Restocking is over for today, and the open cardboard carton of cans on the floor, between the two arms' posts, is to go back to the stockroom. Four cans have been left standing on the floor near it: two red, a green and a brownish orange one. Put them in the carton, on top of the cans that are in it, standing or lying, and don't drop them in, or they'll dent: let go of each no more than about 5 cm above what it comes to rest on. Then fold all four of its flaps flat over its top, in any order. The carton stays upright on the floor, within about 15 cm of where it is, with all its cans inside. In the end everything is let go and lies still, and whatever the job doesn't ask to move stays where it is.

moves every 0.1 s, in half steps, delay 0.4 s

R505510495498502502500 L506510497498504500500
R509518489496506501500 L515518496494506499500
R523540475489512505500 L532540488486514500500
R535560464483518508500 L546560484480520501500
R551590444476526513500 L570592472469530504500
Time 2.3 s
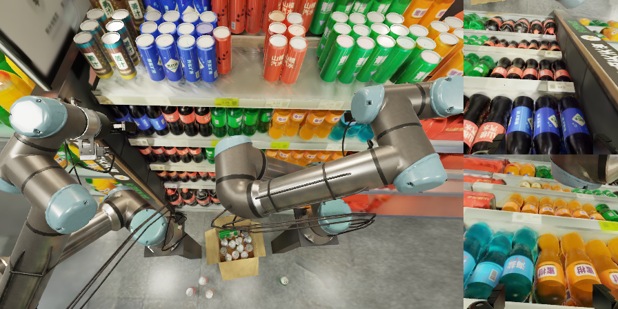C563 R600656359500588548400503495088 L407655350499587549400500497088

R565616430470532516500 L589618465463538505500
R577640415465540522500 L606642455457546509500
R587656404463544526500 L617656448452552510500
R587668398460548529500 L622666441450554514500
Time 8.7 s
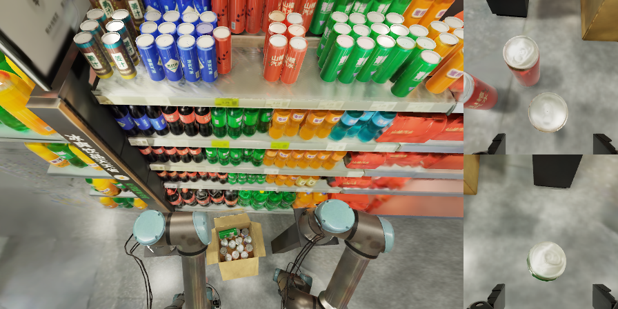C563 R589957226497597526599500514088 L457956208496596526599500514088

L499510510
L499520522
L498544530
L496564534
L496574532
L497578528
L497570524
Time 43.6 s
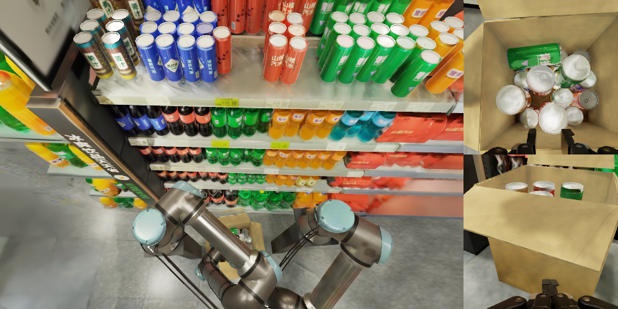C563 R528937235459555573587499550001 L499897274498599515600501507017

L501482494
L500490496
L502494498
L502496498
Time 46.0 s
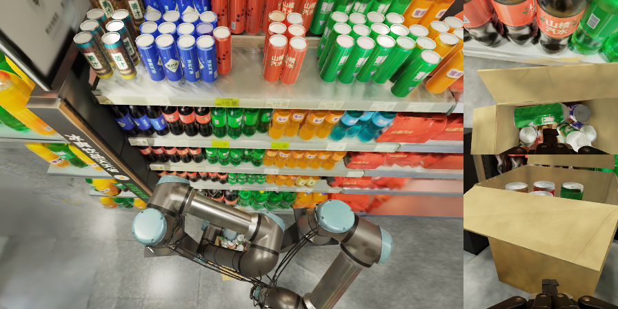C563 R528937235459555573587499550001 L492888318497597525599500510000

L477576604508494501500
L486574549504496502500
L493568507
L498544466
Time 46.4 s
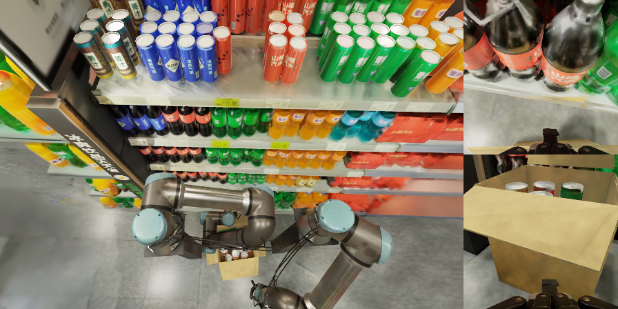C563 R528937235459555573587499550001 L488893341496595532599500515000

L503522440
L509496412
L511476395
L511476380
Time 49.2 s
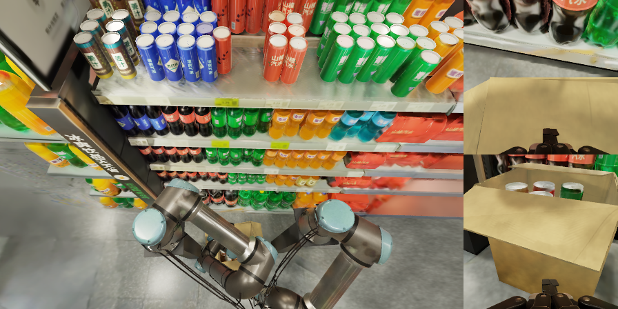C563 R528937235459555573587499550001 L492911301493593536599501517000

hold
hold
hold
L496498487504498500500
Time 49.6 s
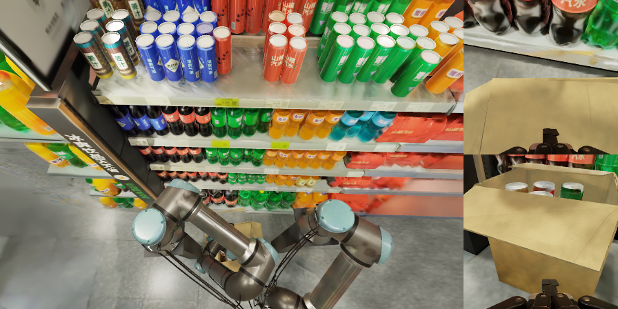C563 R528937235459555573587499550001 L492910301493593536599501517000

L489496474506498503500
R495508509500504500500 L477490445513496508500
R490514519500508500500 L466486421519496510500
R481526536498518500500 L445486388527496513500
R475538551496526500500 L428488364532496514500
R471536555494534499500 L408494349539500511500
R469534553492540497500 L397500340541502509500
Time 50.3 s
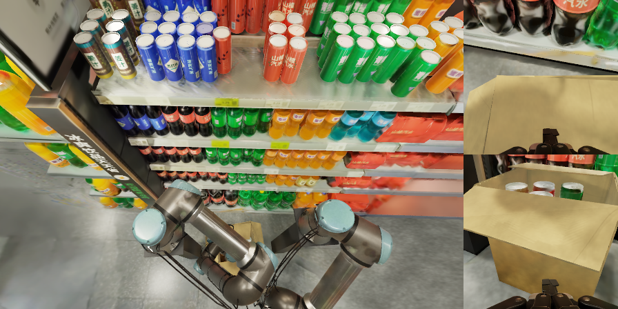C563 R528937235459555573587500549001 L490910297491591539598502518000

R477510535488534497500 L385506339542506503500
R485486520485526494500 L379510340542508501500
R494450503479518493500 L376520345541510497500
R495420489471514492500 L377528352539512497500
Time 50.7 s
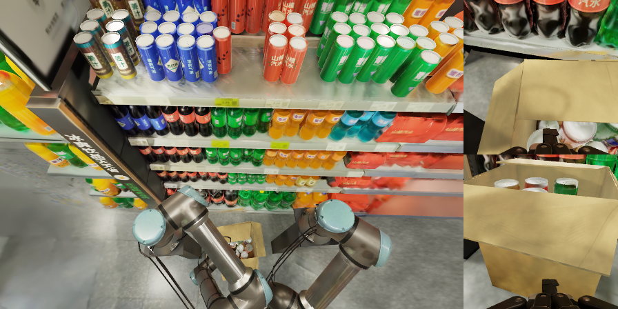C563 R525941241468556576592500539001 L481909281485584551598506519000

R499394494465512490500 L391544370535510496500
R500378500461512489500 L405560391531510496500
R498372520459512489500 L426578414527508497500
R496370536457512491500 L444594431522506499500
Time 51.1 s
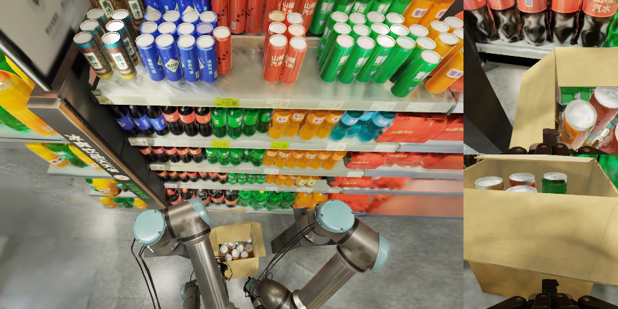C563 R523938243477562575596500529001 L468911261487574566599503517000

R493376556457512491500 L462592449516504500500
R491384571455512490500 L474586463512502500500
R489398585455512492500 L485562478508500501500
R486410595455512492500 L491540489
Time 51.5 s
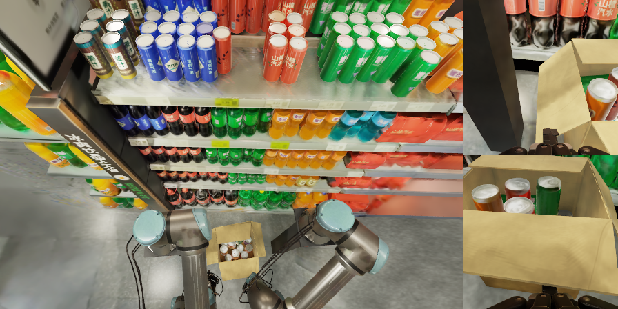C563 R523924244484574565597500524001 L457918248490566575599500513000

R485426607466508496500 L495522495
R483440617478504497500 L498512500
R480462627488502499500 L498506502
R481484633 L500504502
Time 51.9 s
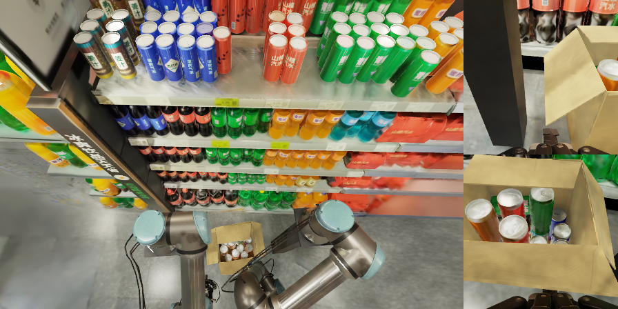C563 R522911253491586550598500519001 L454928243491562578599499512000

R485514633
R486538629
R488564615
R489582601
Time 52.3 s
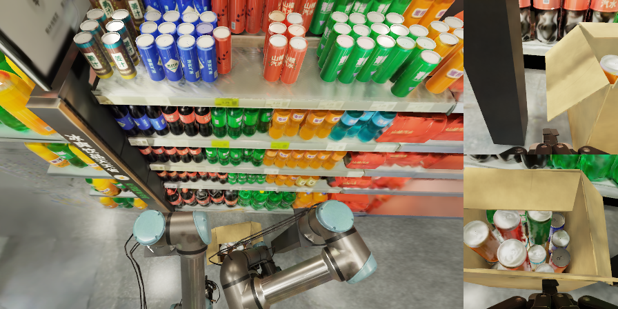C563 R519905267493590542599500517001 L454929243491561578599500512000

R492586580
R495586560
R497572540
R499560526
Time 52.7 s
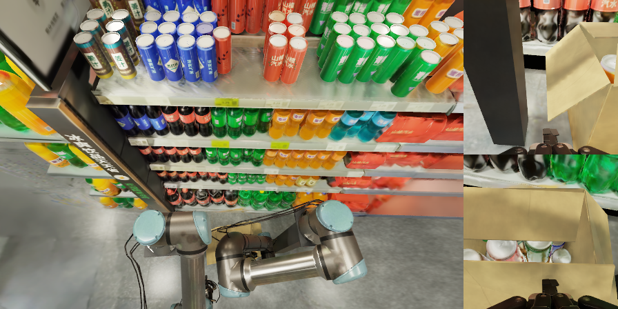C563 R517910282493590542599500517001 L454929243491561578599500512000

R500540514
R501526508 L500498496
R501514504
R502508502
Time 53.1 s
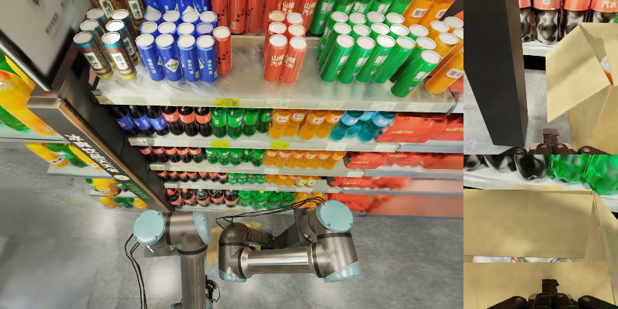C563 R516919289493590542599500516001 L454929244491561579599500512000

R502504500
R502504500
hold
hold
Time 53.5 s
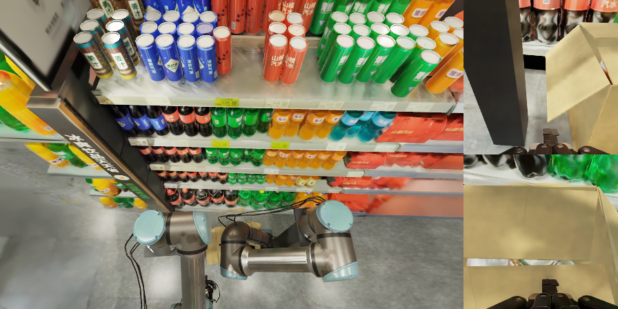C563 R516922290493590542599500517001 L454929243491561578599500512000

hold
hold
hold
hold
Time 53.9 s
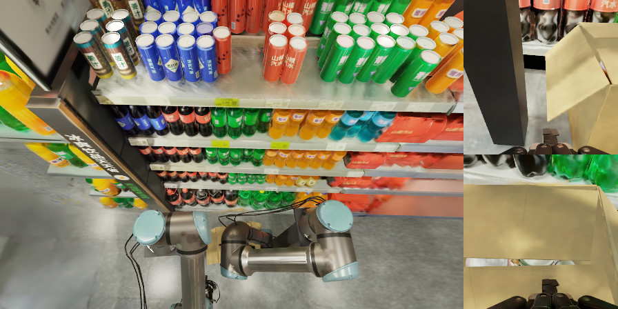C563 R516922290493590542599500517001 L454929243491561578599500512000

R500478500 L503518506502500500500
R500456500 L508536513506500501500
R505438489504500500500 L519566525510500499500
R507428479508500501500 L528590538516500500500
R518442456514500502500 L532606546518500502500
R528458437520500502500 L535612555520498502500
R545484411526500503500 L531598562518498502500
R558504390532500504500 L524580565516498502500
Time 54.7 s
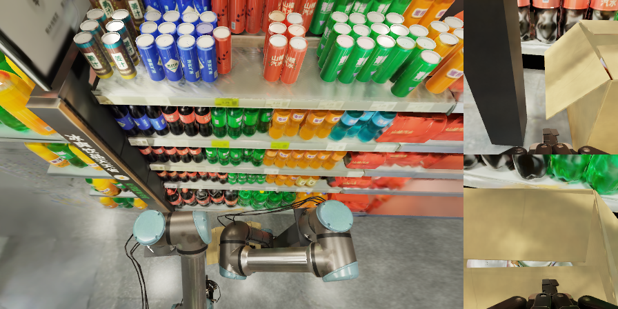C563 R517918289493590543599500516001 L455934244491559580599499512000

R571530380536500504500 L515552576512498501500
R580548377537498507500 L505532585508500501500
R586572390539496507500 L497510586
R591592403541496509500 L489496585
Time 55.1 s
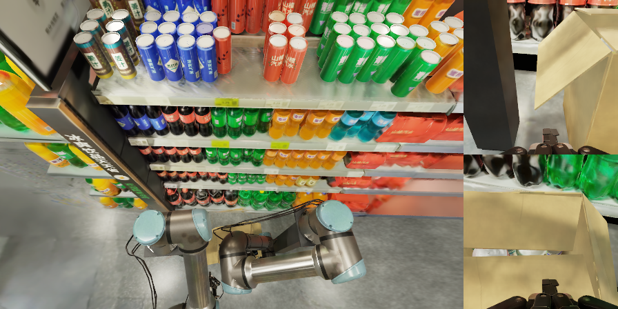C563 R521914281493586550599498516001 L459947251490553584599499513000

R598612426543496509500 L478470566
R601628446543494511500 L468448544
R599634468543494511500 L462418517500502500500
R597638484541494511500 L457396505
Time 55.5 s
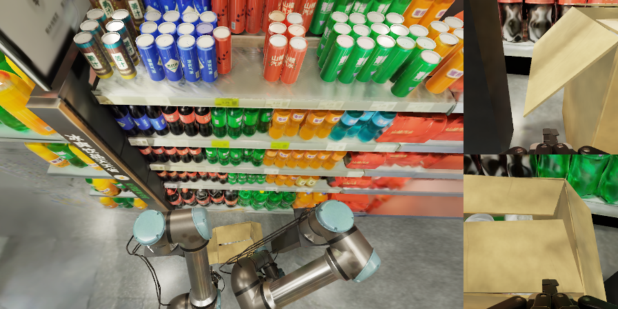C563 R531921266492577563599497516001 L460950260489550586599499513000

R584624502537494511500 L460378499498504500500
R573610513533494510500 L464366496
R550584536527494509500 L480360496492506499500
R533564555523496507500 L496358498490506499500
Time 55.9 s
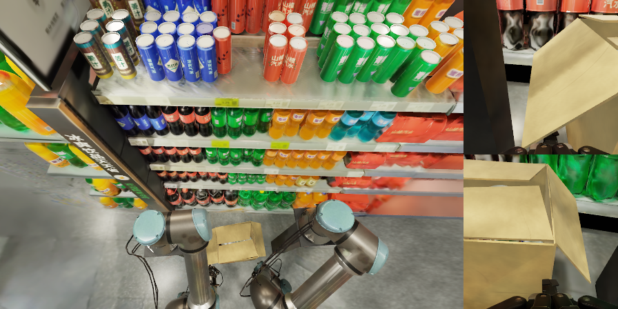C563 R543937260488565575598498518001 L456943265490550586599499512000

R518540549515498506500 L520362500488506499500
R510524535510498503500 L542366503488506499500
R503512521 L568380506486506500500
R501506510 L590392509484504500500
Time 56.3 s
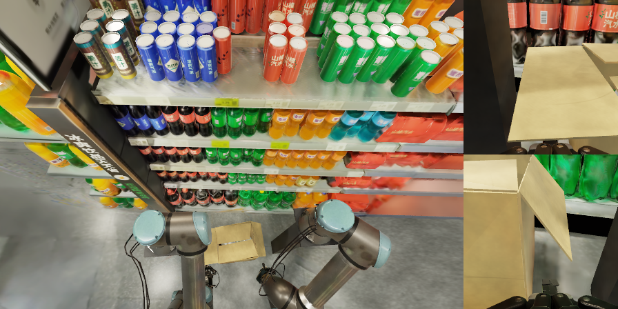C563 R551950263484554583598499520001 L452928265492551585599499510000

R499502506 L609418512482504500500
L623438513478504499500
L631468516476502497500
L637492519474502497500
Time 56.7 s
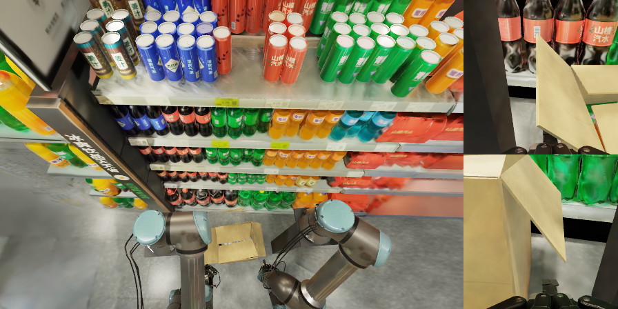C563 R552953267482550585598500520001 L458912265494556583600499508000

L632522527472500497500
L627544534472500497500
R495500522 L608562542472498499500
R490498545 L591576548472496499500
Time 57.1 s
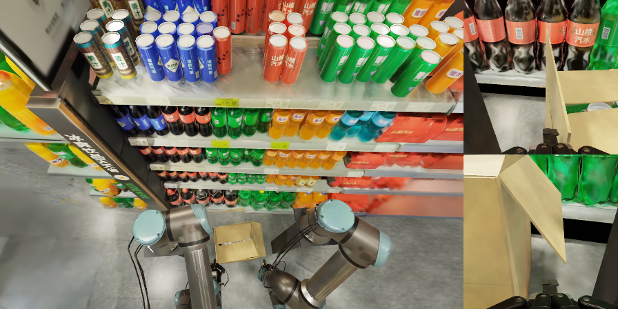C563 R552953267482550585598500521001 L473906267495563577600500507000

R492492562 L567574547476496499500
R495484572 L547570540480496498500
R512464562 L530558532484498498500
R530446548500498500500 L519548525488498499500
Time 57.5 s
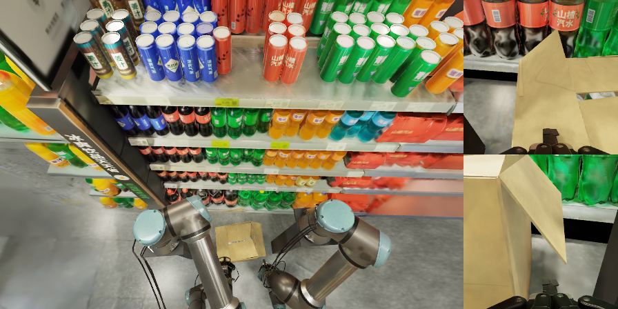C563 R552953268482550585598500520001 L487911271495572569600500507000

R543420530 L512532518492498499500
R552400519500496500500 L507520511
R553382511 L501496504
R550370506498496500500 L498476500
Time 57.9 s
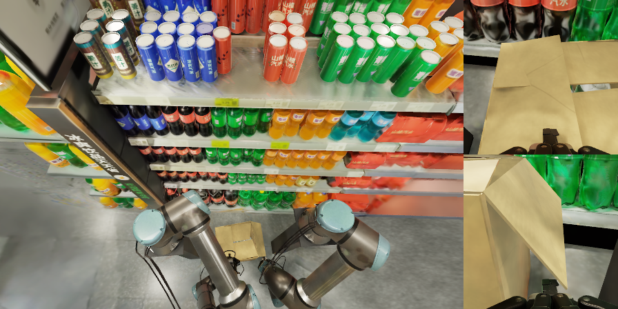C563 R552950277482550585598500521001 L493919275495578563600500509000

R534362500494496499500 L490448485500500500514
R520356499490496497500 L486424466500500500511
R493358493488496497500 L469406438500502500533
R471360490488494497500 L454396414500504500532
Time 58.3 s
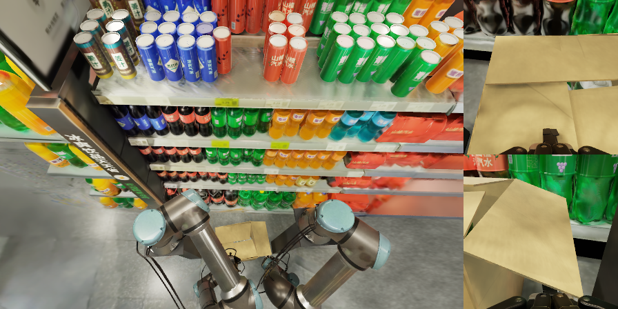C563 R558938279481550585598500522001 L493921276495579561600500509000

R443372487486494496500 L435400395500506500540
R419384484486494496500 L418408385500508500540
R398406481482494496500 L409430392500510500540
R382426479480496496500 L403450403500510500540
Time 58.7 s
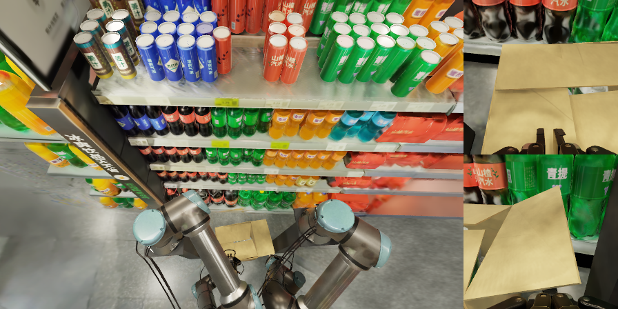C563 R560921279480553582597500523001 L491912272495579561600499509011

R370456480479496493500 L413470425500510500540
R362482479477498493500 L423484442500510500535
R363512487475498493500 L446492463500506500523
R364536495473500493500 L465496477500504500514
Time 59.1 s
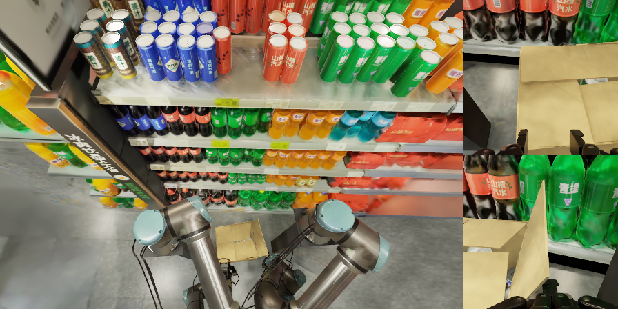C563 R550909277479559578597500526001 L482901258497579561600499505052

R378556505473502493500 L481498488
R397570517473502493500 L491500493
R421568522476502495500 L497500496
R438564525478502495500
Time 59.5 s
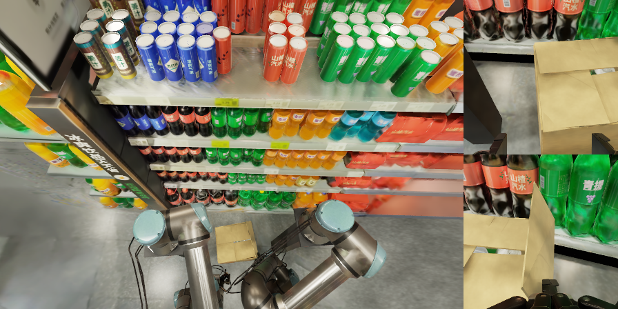C563 R534907274480567572596500526001 L473899252499579561600499502087

R457554523482502496500
R471544519486502496500
R482530512490502497500
R491518507
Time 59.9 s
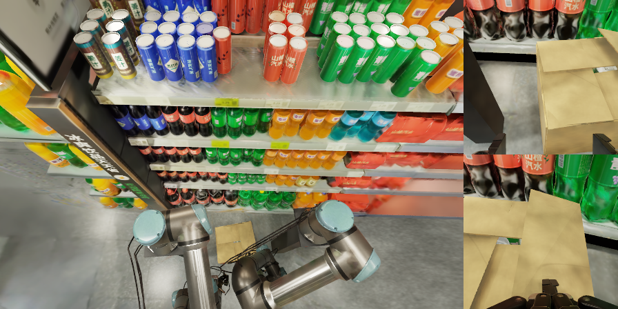C563 R522915276483575564597500525001 L472899251500579561600499501087

R496494500
R499470496
R505438476500500500516
R509412459500498500516
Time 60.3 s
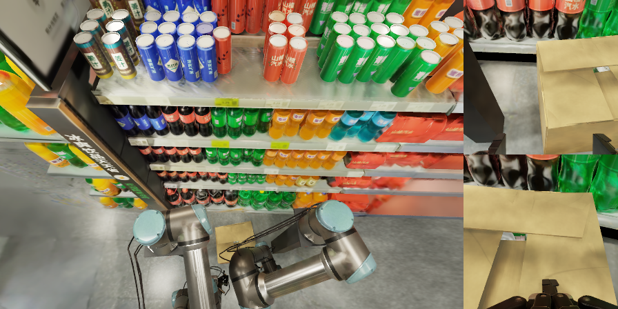C563 R518920278485578560597500524001 L472899251500579561600499501087

R520406440500496502540
R530408425500494500540
R537434426500490502540
R543460431498486500540
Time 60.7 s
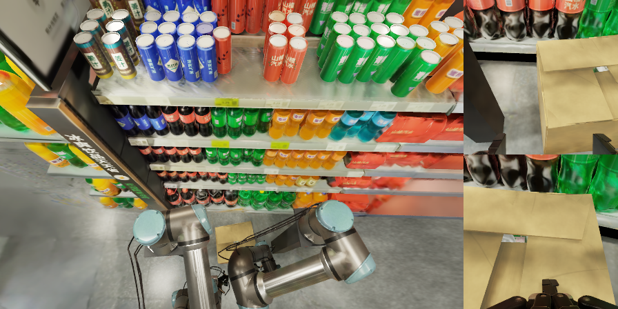C563 R519915277485579560597500524001 L472899251500579561600499501087

R543494449498482502540
R540520467498480500540
R531524482498484500534
R521522491500490500531
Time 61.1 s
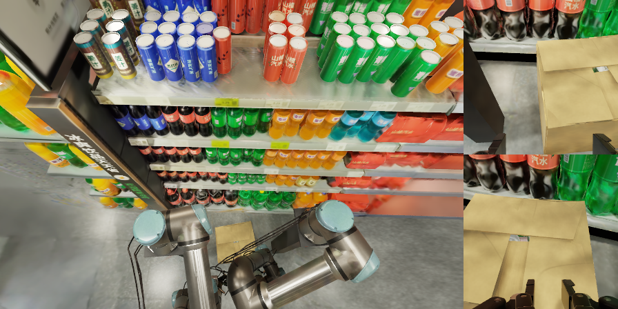C563 R522905269483578560596501527042 L472899251500579561600499502087

R513514496500494500518
R506508497500496500507
R502504498
hold
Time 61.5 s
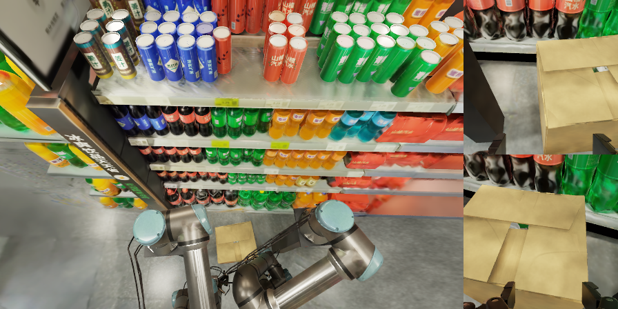C563 R526907265479579558594501533081 L472899251500579561600499502087

hold
hold
hold
hold
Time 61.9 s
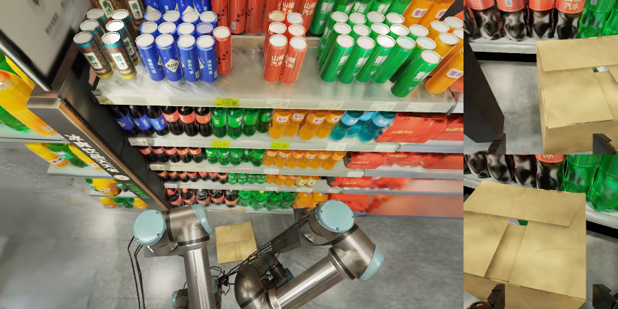C563 R527908265478579557594501535088 L472899251500579561600499502087

R492500515498504500491
R484498528496506498491
R466498560490510497471
R453498585487514494471
R431500620483518494460
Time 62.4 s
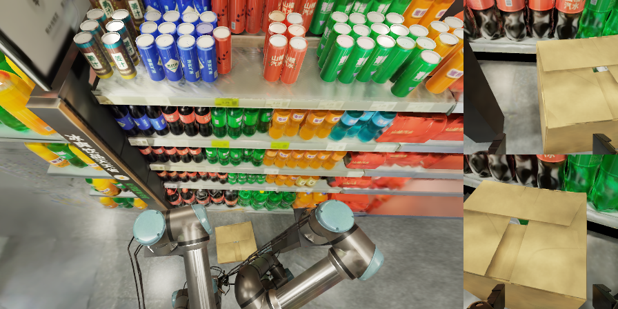C563 R527908265477579557594501535088 L472899251500579561600499502087

R413502644479522491460
R401512661475522493460
R396520668473524493460
R404538651476520495460
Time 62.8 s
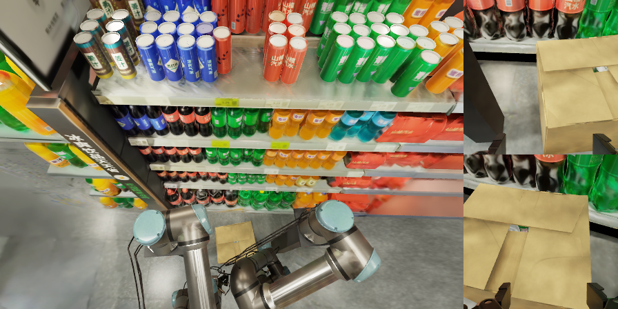C563 R522908272481581555595501531064 L472899251500579561600499502087

R415550632478518495462
R439560597484512498475
R457566567490508499482
R477560541494504499495
